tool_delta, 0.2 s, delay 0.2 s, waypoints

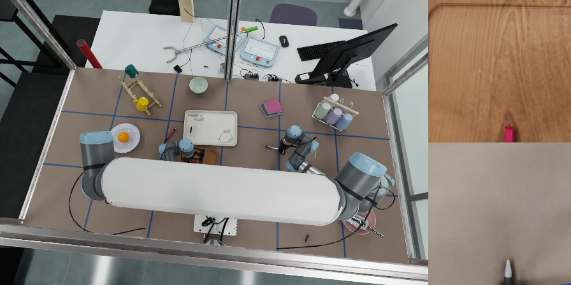R 470 1630 553, 0 100 -1, -24 -1 -97, 26. L -149 1626 473, 0 100 0, -19 0 -98, 26. Camera 1650, 0 94 35, 100 -1 0

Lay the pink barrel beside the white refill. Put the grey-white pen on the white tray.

R501500504500500500501 L501500502500500501499
